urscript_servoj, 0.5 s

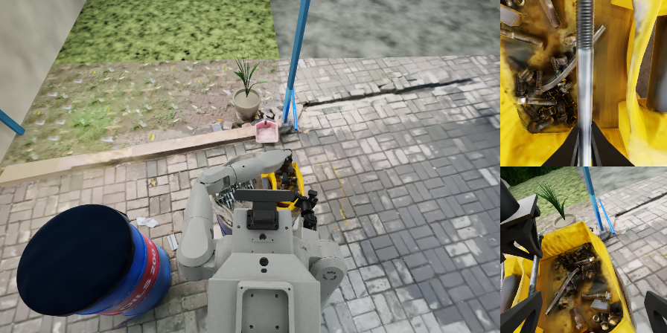R joints 31 7 -8 127 -14 -29 3, 439 -255 154, 93 0 -36, -11 -95 -28, 89. L joints 64 8 -87 -69 -30 -24 79, 581 -148 106, 1 0 -100, -5 100 0, 10. Camera -154 37 1460, 50 1 -86, 2 -100 1
servoj([0.5342, 0.1181, -0.1431, 2.2129, -0.2389, -0.5035, 0.0468]) # right
rq_move(3) # right
servoj([1.1094, 0.1425, -1.5105, -1.2090, -0.5188, -0.4198, 1.3819]) # left
rq_move(227) # left

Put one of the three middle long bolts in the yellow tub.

servoj([1.0633, 0.1022, -1.5522, -1.1134, -0.5768, -0.4461, 1.2978]) # left
rq_move(255) # left
